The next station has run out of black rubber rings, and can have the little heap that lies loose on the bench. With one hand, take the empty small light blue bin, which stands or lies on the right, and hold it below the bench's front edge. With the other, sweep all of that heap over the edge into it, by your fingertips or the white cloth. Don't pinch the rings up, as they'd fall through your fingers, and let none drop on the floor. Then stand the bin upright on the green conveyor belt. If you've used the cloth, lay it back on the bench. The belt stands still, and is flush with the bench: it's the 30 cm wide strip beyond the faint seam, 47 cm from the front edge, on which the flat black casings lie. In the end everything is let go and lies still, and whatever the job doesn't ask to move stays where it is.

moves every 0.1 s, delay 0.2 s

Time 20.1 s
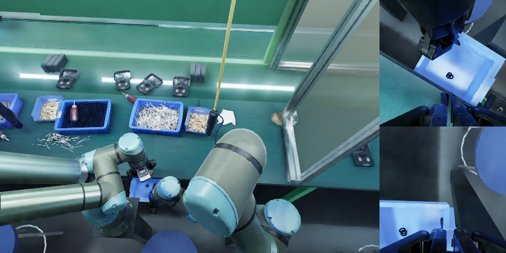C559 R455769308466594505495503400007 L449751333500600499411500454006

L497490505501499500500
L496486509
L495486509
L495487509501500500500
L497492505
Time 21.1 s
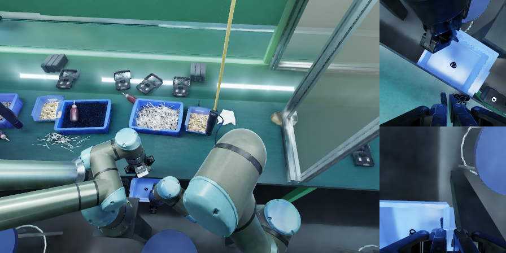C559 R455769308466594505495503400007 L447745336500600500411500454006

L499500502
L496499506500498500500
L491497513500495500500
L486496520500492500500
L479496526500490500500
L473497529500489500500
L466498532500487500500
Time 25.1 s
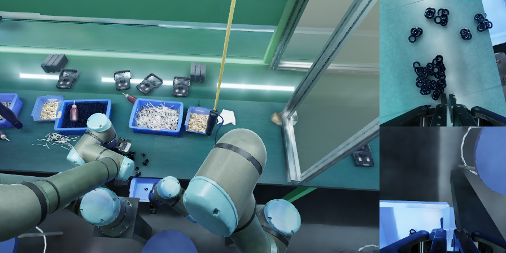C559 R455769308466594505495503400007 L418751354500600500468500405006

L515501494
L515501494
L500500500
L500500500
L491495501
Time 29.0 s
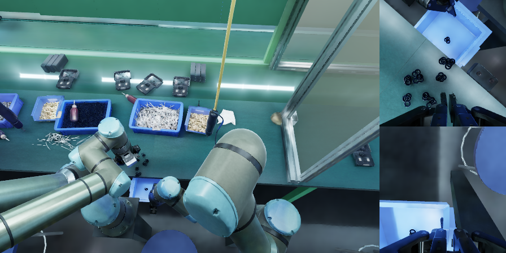C559 R455769308466594505495503400007 L432743345500600500419500441006

hold
hold
hold
L501506500
L501512499
L501517498
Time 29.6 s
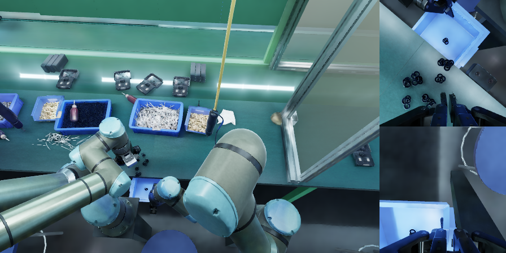C559 R455769308466594505495503400007 L432743345500600500419500441006

L500517497
L500517497
L500515497
L504509494
L507503490499500500500
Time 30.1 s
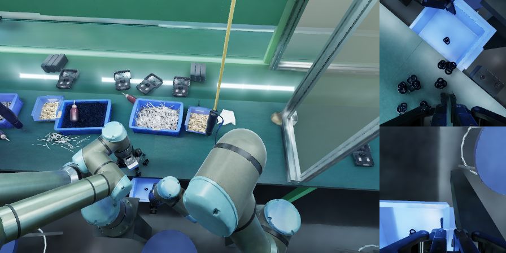C559 R455769308466594505495503400007 L433751344500600500419500441006

L510500486498500500500
L510500486
L510500486497500500500
L509500486
L509501486497500500500
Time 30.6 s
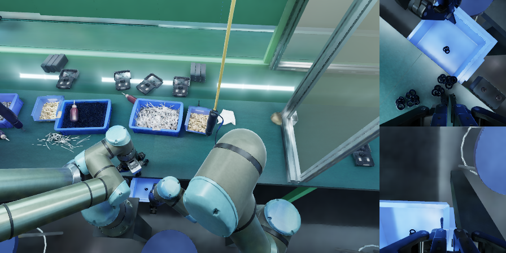C559 R455769308466594505495503400007 L437751339500600498419498441006

L509500488
L506501491
L505501491499500500500
L505501492
L505501491498500500500
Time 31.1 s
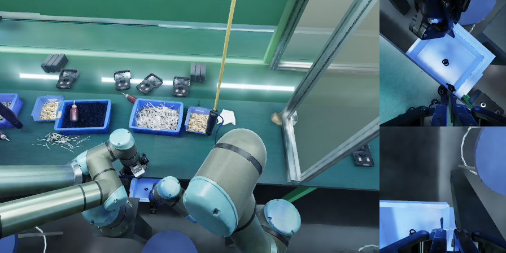C559 R455769308466594505495503400007 L440751334500600495420497441006

L504500493
L499496498
L496491504501500500500
L494487508502500500500
L494486508503500500500
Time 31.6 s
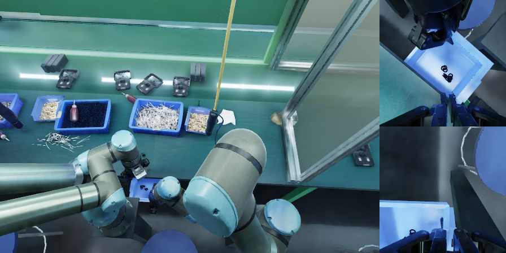C559 R455769308466594505495503400007 L441750332500600494420496441006

L494487507
L496492504
L498497502
hold
hold
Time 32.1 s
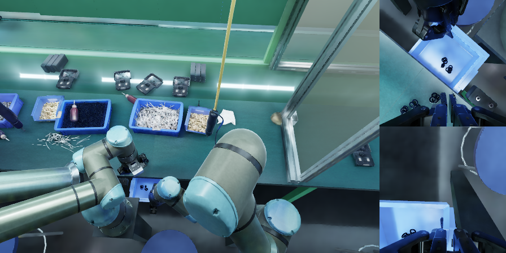C559 R455769308466594505495503400007 L439745335500600496420498441006

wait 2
L499499503501499500500
L495498510501495500500
L489497521501489500500
L480497531501483500500
L472499537501480500500
L463502540501479500500
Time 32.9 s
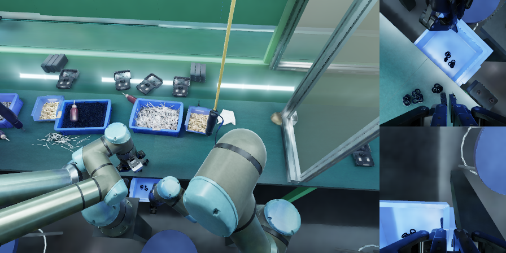C559 R455769308466594505495503400007 L436744342500600498427499432006

L457505539501479501500
L455508534501481501500
L460508525501484501500
L472507515500490500500
L487503507500495500500
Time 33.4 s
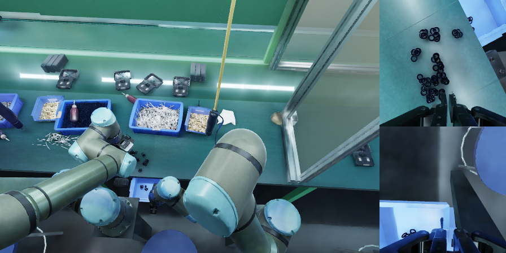C559 R455769308466594505495503400007 L418747358500600500451500413006

L497501502
hold
hold
hold
L495500503500503500500
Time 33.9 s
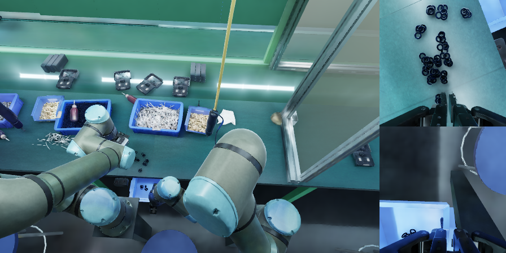C559 R455769308466594505495503400007 L415747360500600500455500411006

L490500506500505500500
L486500509500507500500
L486500509500507500500
L486500509500507500500
L486501508500507500500
L490501506500505500500
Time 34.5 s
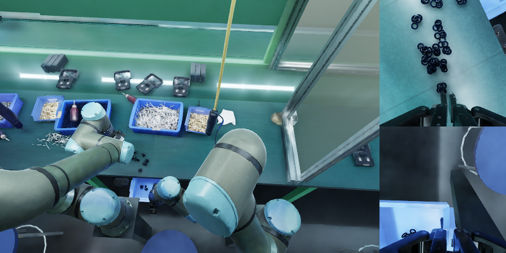C559 R455769308466594505495503400007 L410747364500600500447500415006

L496506502
L501512499
L503516497
L507511494
L511505492
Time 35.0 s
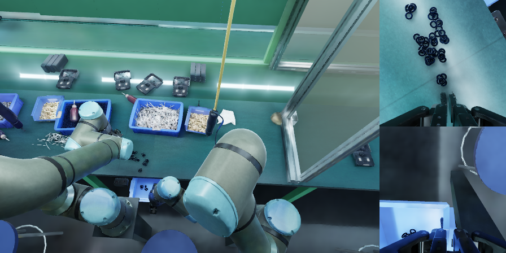C559 R455769308466594505495503400007 L408750365500600500443500418006

L514501490
L514500490
L514500489
L513501490
L513501490
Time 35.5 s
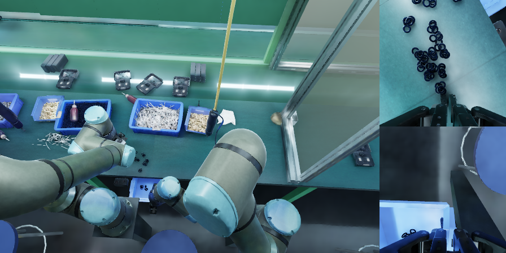C559 R455769308466594505495503400007 L414751362500600500443500418006

L513501490
L513500490
L513501490
L513501490
L513501489
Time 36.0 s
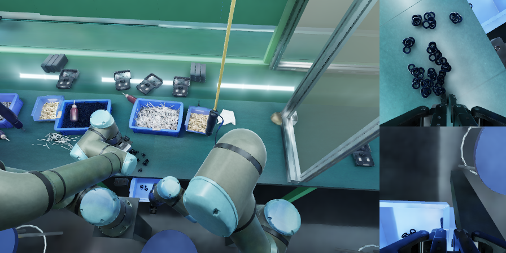C559 R455769308466594505495503400007 L420751358500600500443500418006

L513500490
L513500490
L514501490
L513501490
L513501490
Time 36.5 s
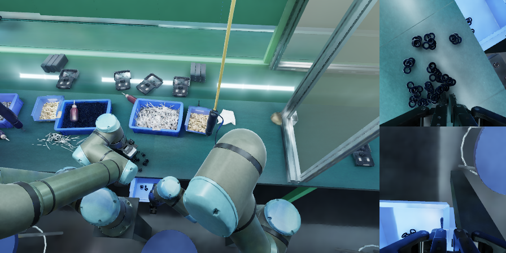C559 R455769308466594505495503400007 L426751353500600500443500418006

L512501490
L513501490
L513501490
L513500490
L513501490
